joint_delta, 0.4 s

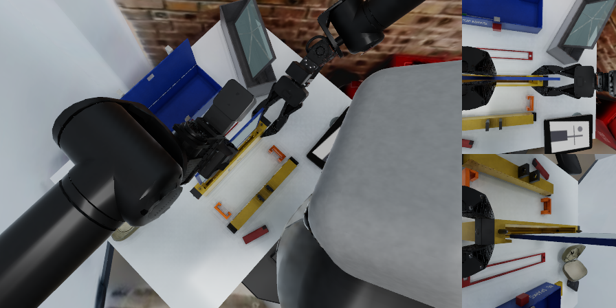R joints 86 -120 -30 -106 -45 -27 18, 278 -112 79, -1 83 -56, 100 1 0, 30. L joints 77 138 89 -132 101 66 3, 284 3 246, 0 -41 -91, -100 0 1, 5. Camera 183 100 854, 13 -14 -98, -72 -69 0

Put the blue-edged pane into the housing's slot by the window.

R500500500500500500500496 L510501494499486495501495
